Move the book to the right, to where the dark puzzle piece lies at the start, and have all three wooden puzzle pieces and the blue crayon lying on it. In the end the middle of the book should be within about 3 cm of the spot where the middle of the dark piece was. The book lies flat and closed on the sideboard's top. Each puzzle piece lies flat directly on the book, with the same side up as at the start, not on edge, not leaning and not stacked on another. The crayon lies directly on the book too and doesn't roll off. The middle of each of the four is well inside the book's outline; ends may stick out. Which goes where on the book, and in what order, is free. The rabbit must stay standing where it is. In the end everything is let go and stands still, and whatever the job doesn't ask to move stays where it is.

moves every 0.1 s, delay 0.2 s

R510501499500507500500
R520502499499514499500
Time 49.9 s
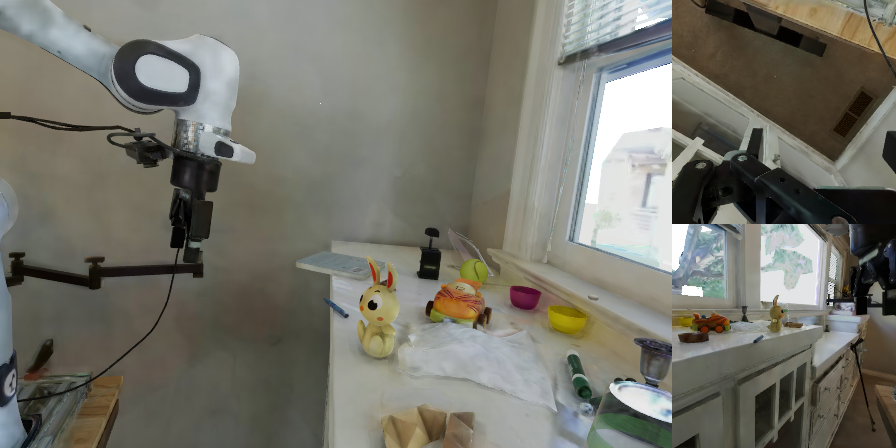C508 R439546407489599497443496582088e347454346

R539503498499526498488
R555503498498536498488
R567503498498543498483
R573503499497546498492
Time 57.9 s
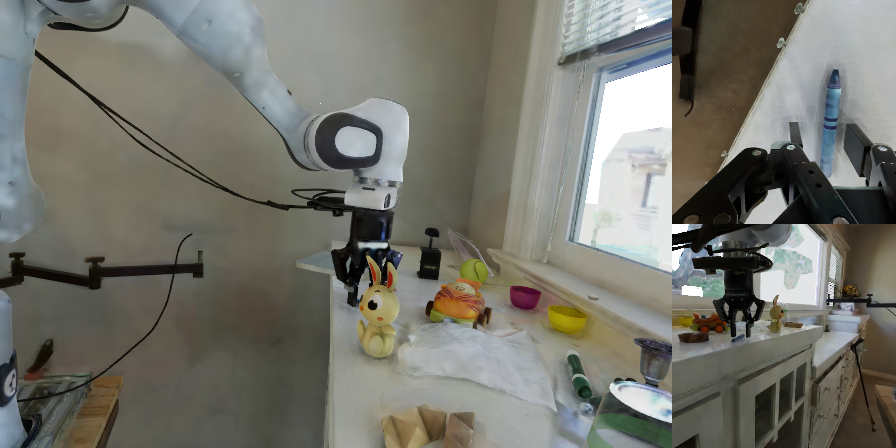C508 R518562416497600499589503546038e417449374

R503504506501499497500
R502504504
R500504502
R499502499
R499501498
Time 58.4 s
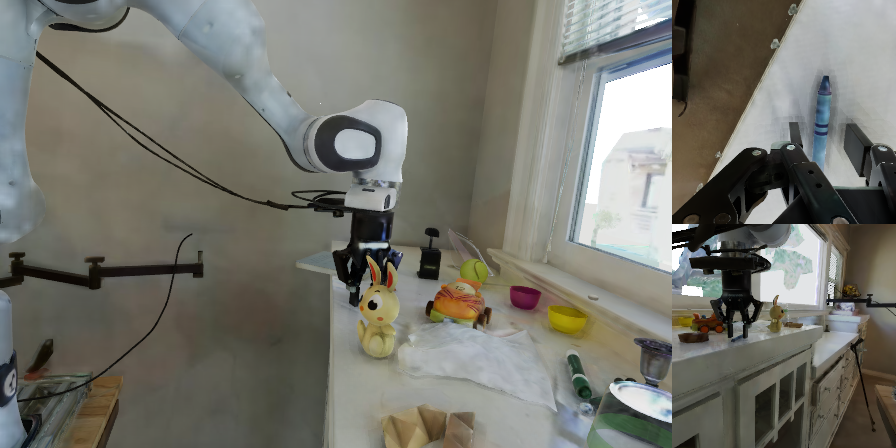C508 R519563418499600500588501547038e417450374

R499500498
R499499498
R499498499
R499498499
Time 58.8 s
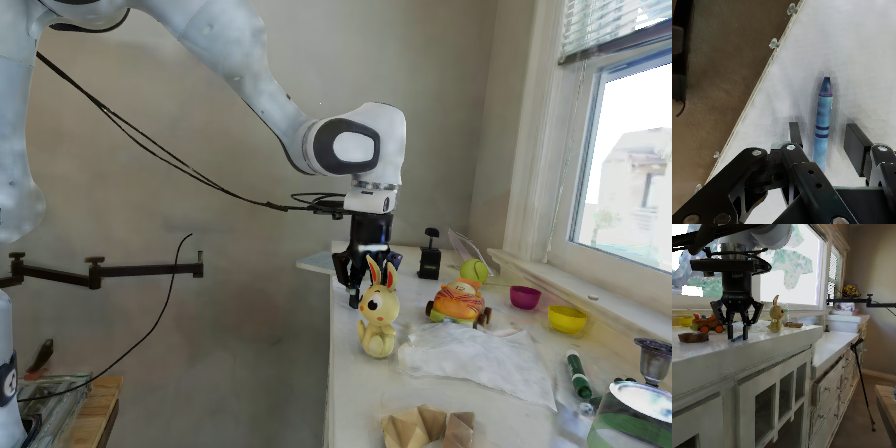C508 R519563418500600500589500546038e417450374

R499498499
R499498499
R499498499
R498498499
R498499500
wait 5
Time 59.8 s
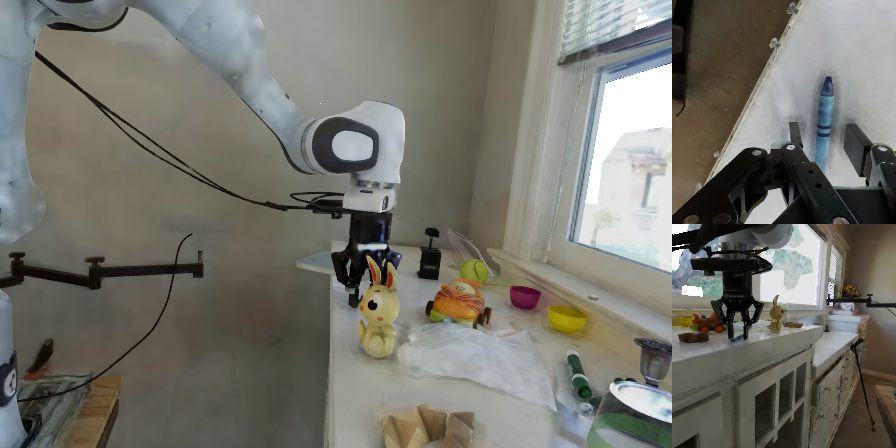C508 R518563418500600500588500547038e417449374

R500500500500500500462
R500500500500500500462
R500500500500500500465
R500500500500500500475
R500500500500500500485
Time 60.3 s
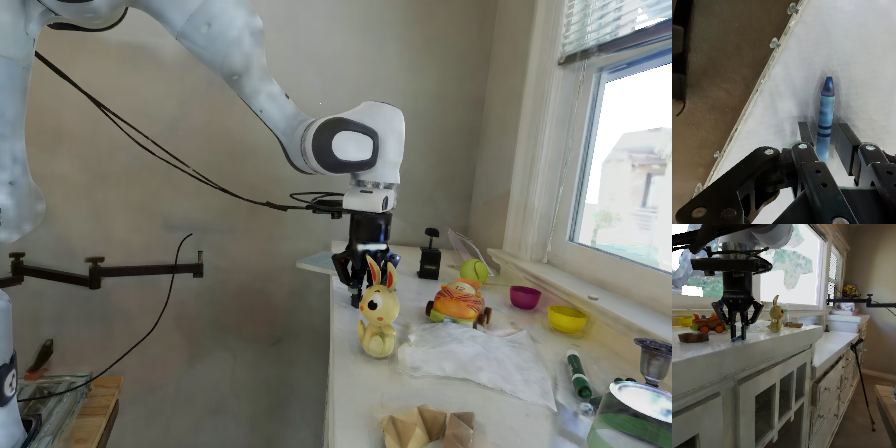C508 R518563418500600500588500547016e417449374

R500500500500500500491
R500500500500500500491
R500500500500500500491
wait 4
R500489500
R500478500
R500465503
R499455506
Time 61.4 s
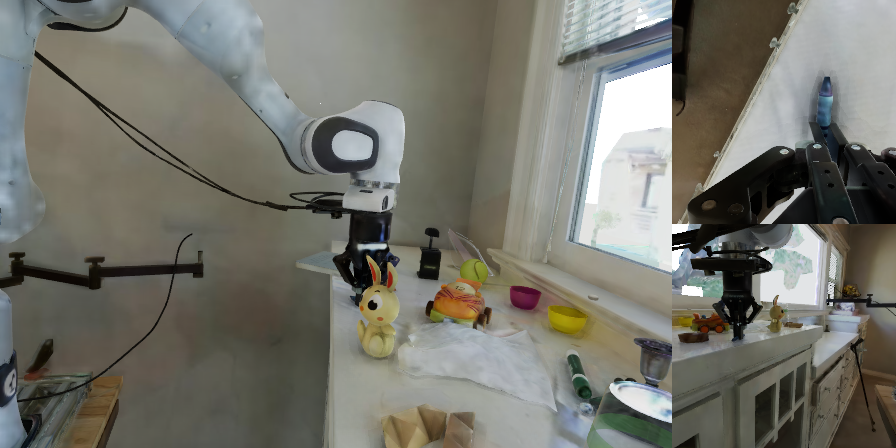C508 R519562418501600500588499547009e416449374

R498457518500495502491
R498465530500490502491
R497478550501483503491
R496489565501479503491
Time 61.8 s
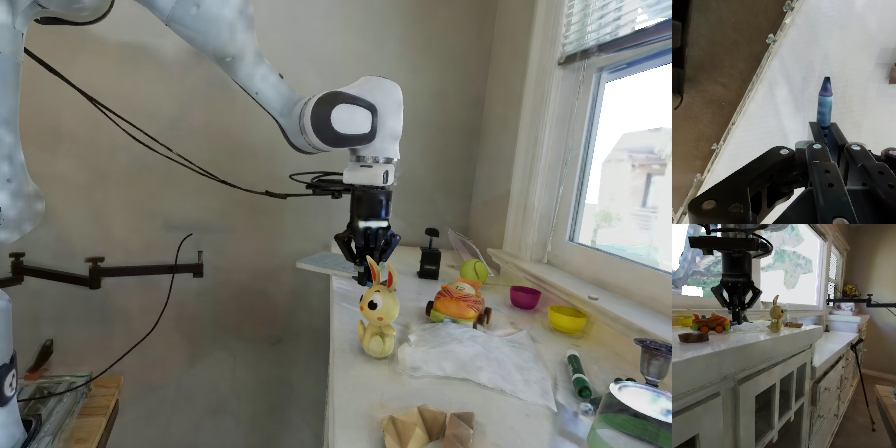C508 R519550420503600499587498550009e412448374

R497495577500475504491
R500499584500472504491
R504500586499471504491
R506501585499471504491
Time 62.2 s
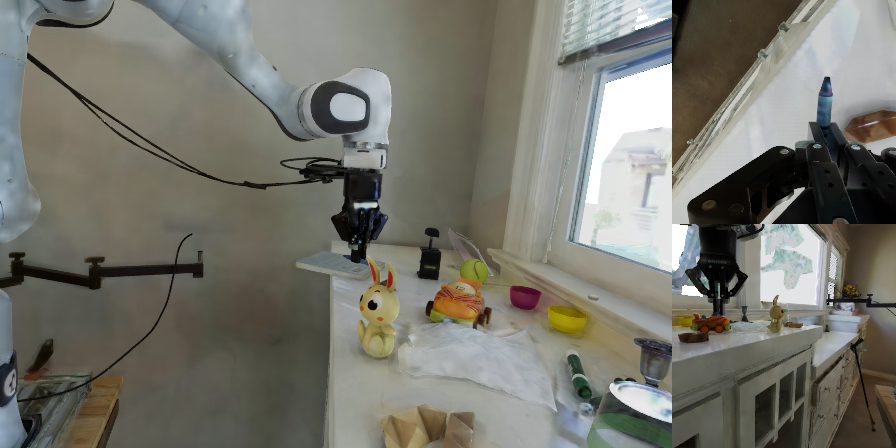C508 R515546440503600500573498568009e414449378

R508502575499474504491
R509504566500477504491
R510512550500483504491
R510519537500487504491
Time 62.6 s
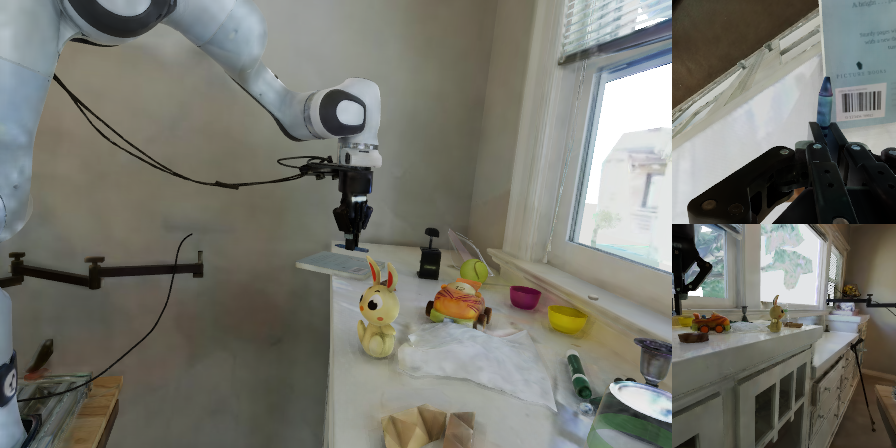C508 R514545463503600500552498585009e422454385

R510524523499492503491
R509525514499496503491
R508522509500498503491
R508519507
